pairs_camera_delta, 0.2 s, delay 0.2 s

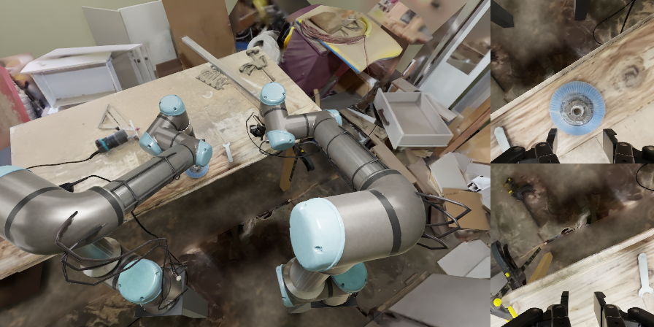R 85 -108 1059, 1 32 95, -100 5 -1, 32. L -224 -43 1091, 2 46 89, -100 -4 4, 54. Camera 1034, -2 -55 -84

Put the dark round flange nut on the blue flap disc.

R: position x=+0 y=+0 z=+0 rotation rx=+0.1 ry=+0.0 rz=+0.0 grip=+1 | L: position x=+0 y=-6 z=-12 rotation rx=+0.1 ry=+0.1 rz=+0.0 grip=+1
